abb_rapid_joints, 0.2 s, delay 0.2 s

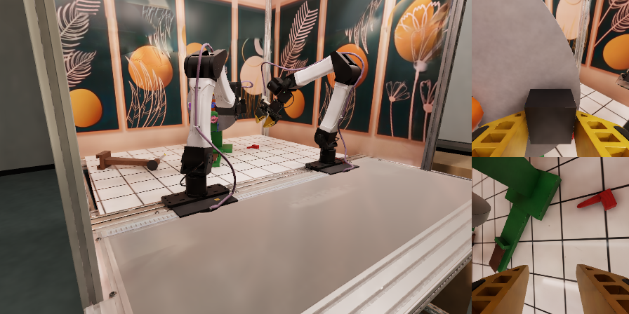R joints 11 74 54 -35 -20 24, 317 -199 155, 47 41 -78, -3 -88 -47, 45. L joints -52 101 55 45 -17 -2, 358 -70 245, 82 -57 -1, -57 -82 2, 38. Camera -667 608 328, 80 -54 -26, -55 -83 0
T_ROB_R: MoveAbsJ [10.6,74.1,53.9,-35.2,-19.5,24.0], vmax, fine, tool0;
T_ROB_R: g_MoveTo 44.8;
T_ROB_L: MoveAbsJ [-51.9,100.6,54.7,45.2,-17.4,-1.5], vmax, fine, tool0;
T_ROB_L: g_MoveTo 37.9;

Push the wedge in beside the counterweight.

T_ROB_R: MoveAbsJ [7.4,91.4,70.1,-46.8,-11.8,1.6], vmax, fine, tool0;
T_ROB_R: g_MoveTo 46.0;
T_ROB_L: MoveAbsJ [-51.6,101.1,54.9,45.4,-16.7,-1.3], vmax, fine, tool0;
T_ROB_L: g_MoveTo 26.8;
